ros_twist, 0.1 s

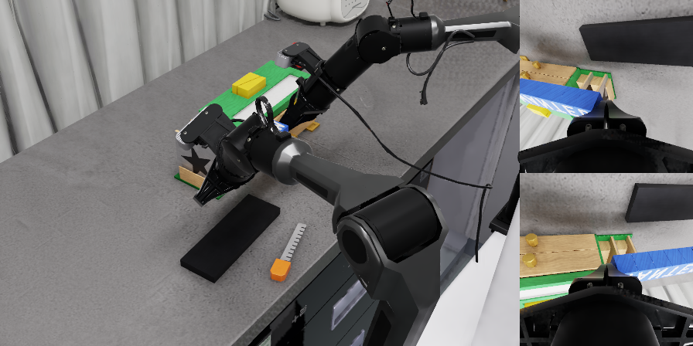R 380 -22 141, 52 32 -79, -22 95 23, 0. L 370 145 137, 54 -37 -75, 13 92 -36, 0. Camera -188 752 806, 49 -60 -63, -78 -63 0

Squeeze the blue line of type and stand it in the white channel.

right_twist: {linear: {x: 0.051, y: -0.112, z: 0.023}, angular: {x: -0.05, y: 0.01, z: -0.02}}
right_gripper: {position: 0.000}
left_twist: {linear: {x: 0.054, y: -0.124, z: 0.054}, angular: {x: -0.05, y: -0.09, z: -0.05}}
left_gripper: {position: 0.000}
